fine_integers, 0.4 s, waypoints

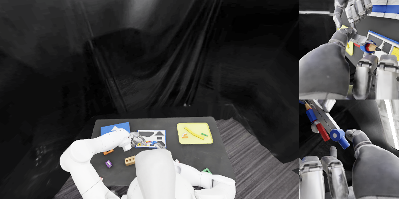R 417 -13 182, 44 70 56, -66 -17 74, 37, tips -48 -73 200, -45 -118 199, -22 -77 99, -3 -78 93, 16 -85 82. L 423 61 195, -42 -69 -59, 68 19 -71, 36, tips -51 70 198, -51 117 198, -28 75 100, -8 77 94, 9 86 86. Camera -46 25 1231, 66 -2 -75, -7 -100 -3
41705,-1291,18220,462,11679,18966,3691,-4765,-7331,19976,-4523,-11837,19913,-2230,-7704,9856,-271,-7818,9325,1594,-8508,8247,42267,6103,19513,-13863,-24139,14168,3634,-5087,6980,19831,-5118,11655,19767,-2753,7480,9989,-778,7669,9395,940,8595,8613

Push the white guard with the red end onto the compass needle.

42023,-566,18269,563,11128,19043,3984,-4759,-7347,19972,-4513,-11811,19907,-2230,-7705,9856,-271,-7818,9325,1593,-8509,8246,42283,6094,19579,-13873,-24145,14165,0,-5087,6980,19831,-5116,11650,19766,-2753,7481,9988,-771,7657,9410,939,8596,8613
